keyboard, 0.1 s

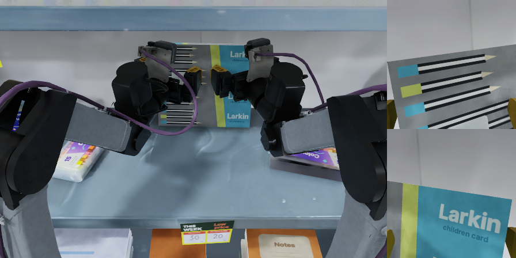R 102 346 715, -36 -18 92, 93 -7 35, 93. L -44 353 720, 36 -15 92, 93 6 -35, 93. Camera 510, 0 60 80, 100 0 0

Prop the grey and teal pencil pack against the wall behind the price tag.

R> d2 f2 w4 L> a1 f1 w5 x1
